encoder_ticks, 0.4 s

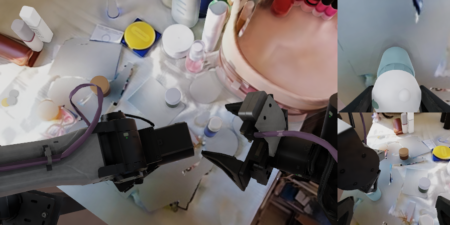R joints 21 63 47 -27 -49 -26, 222 -87 236, 17 88 -44, 95 -26 -15, 86. L joints -61 98 68 -59 0 -111, 147 48 81, 0 0 -100, 77 -64 0, 43. Camera 112 -25 704, 25 6 -97, 23 -97 0
2289,2770,2586,1741,1488,1753,86,1359,3168,2822,1372,2051,784,43

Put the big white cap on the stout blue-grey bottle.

2289,2770,2586,1741,1488,1753,87,1357,3184,2797,1410,2054,784,0
